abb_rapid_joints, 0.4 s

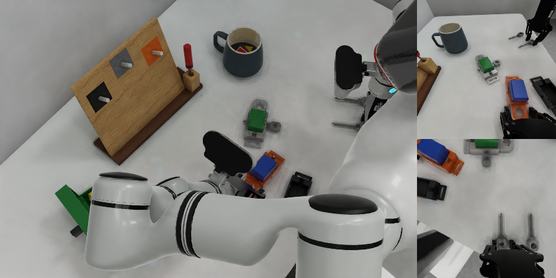R joints 2 94 46 112 29 -81 -164, 143 -239 16, 0 0 -100, 53 -85 0, 32. L joints -61 -88 12 -79 -32 -9 151, 240 39 20, 3 -57 -82, -100 -4 -1, 48. Camera -31 463 1079, 33 -37 -87, -75 -66 0
T_ROB_R: MoveAbsJ [1.6,93.6,46.2,112.3,29.3,-81.1,-163.6], vmax, fine, tool0;
T_ROB_R: g_MoveTo 32.1;
T_ROB_L: MoveAbsJ [-60.7,-88.0,11.6,-78.8,-31.8,-8.6,150.8], vmax, fine, tool0;
T_ROB_L: g_MoveTo 47.9;

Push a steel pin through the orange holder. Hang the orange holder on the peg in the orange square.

T_ROB_R: MoveAbsJ [1.8,94.1,45.8,111.9,28.9,-81.1,-163.6], vmax, fine, tool0;
T_ROB_R: g_MoveTo 8.5;
T_ROB_L: MoveAbsJ [-60.6,-88.9,12.2,-77.3,-31.8,-10.0,150.4], vmax, fine, tool0;
T_ROB_L: g_MoveTo 20.4;
